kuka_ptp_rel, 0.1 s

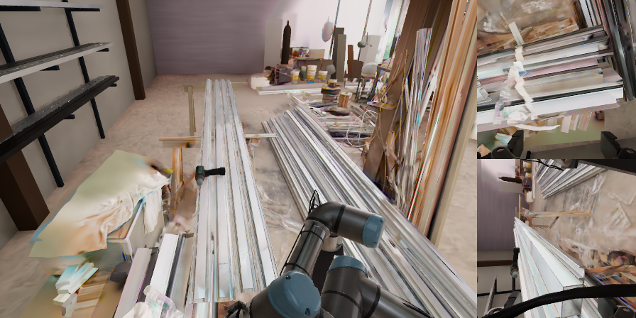R joints 160 -41 56 -39 -134 73, 242 130 932, 42 -86 -29, -13 25 -96, 88. L joints 73 -127 112 -104 -82 -15, 372 442 1188, 51 -1 -86, 0 100 -2, 88. Camera 255 727 1855, 19 -85 -49, -98 -21 0

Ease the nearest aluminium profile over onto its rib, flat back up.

R: PTP_REL {A1 -0.14, A2 1.14, A3 -0.67, A4 2.30, A5 -0.29, A6 1.97}
R: GRIP(78.6)
